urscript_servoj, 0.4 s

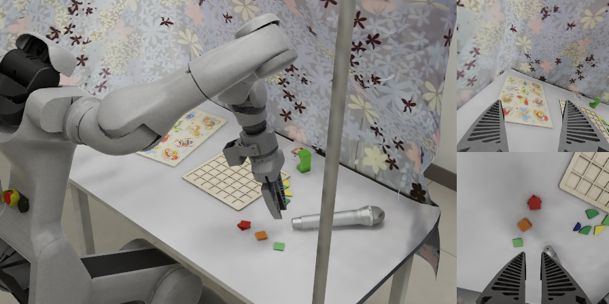R joints 60 -34 -149 -128 36 -46 41, 439 -265 85, 13 -25 -96, 92 39 2, 30. L joints 140 -18 -9 -167 -16 31 -10, 360 267 171, 93 2 -36, 14 -94 31, 119. Camera -683 -1147 1235, 60 57 -57, 69 -73 0
servoj([1.0476, -0.5968, -2.6072, -2.2282, 0.6290, -0.7958, 0.7118]) # right
rq_move(191) # right
servoj([2.4469, -0.3222, -0.1566, -2.9130, -0.2871, 0.5350, -0.1780]) # left
rq_move(2) # left

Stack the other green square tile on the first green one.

servoj([0.9149, -0.5521, -2.4730, -1.9519, 0.6491, -0.7003, 0.8359]) # right
rq_move(193) # right
